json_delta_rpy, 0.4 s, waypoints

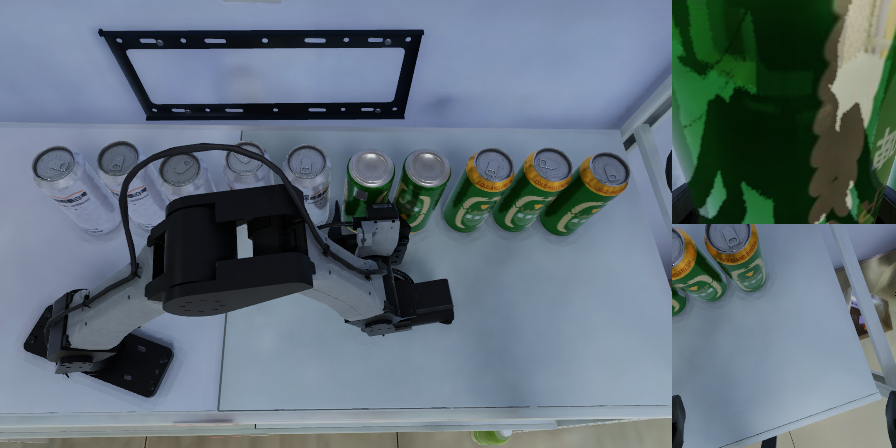R 278 -349 309, 47 2 -88, 4 -100 -1, 98. L 325 31 48, 90 43 -7, 43 -90 -1, 75. Camera -22 -20 713, 42 11 -90, 33 -94 4

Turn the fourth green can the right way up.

{"right": {"position": {"x": -0.1, "y": 0.1, "z": -0.1}}, "left": {"position": {"x": 0.9, "y": 0.4, "z": 4.9}, "rotation": {"roll": 0.1, "pitch": -0.5, "yaw": 0.4}, "grip": 0.36}}
